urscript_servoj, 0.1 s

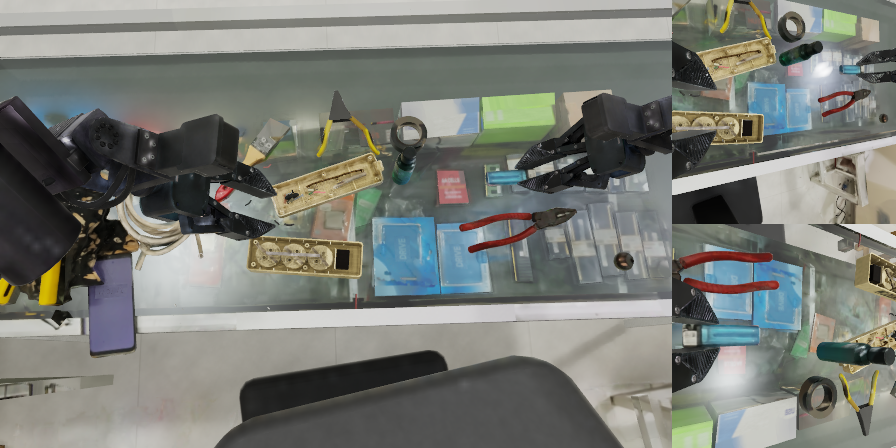R joints -11 -60 27 -85 -8 -2 67, 377 -312 48, 4 57 -82, 100 -7 0, 21. L joints -52 60 -63 -125 24 40 -57, 344 80 177, -11 -57 -81, -99 17 1, 37. Camera 155 13 867, 22 -3 -97, -14 -99 0
servoj([-0.1891, -1.0469, 0.4627, -1.4849, -0.1414, -0.0392, 1.1658]) # right
rq_move(204) # right
servoj([-0.9065, 1.0500, -1.1017, -2.1889, 0.4196, 0.7026, -0.9928]) # left
rq_move(164) # left

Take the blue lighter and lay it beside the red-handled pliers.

servoj([-0.2122, -1.0194, 0.4775, -1.4246, -0.1212, -0.0757, 1.1721]) # right
rq_move(244) # right
rq_move(162) # left
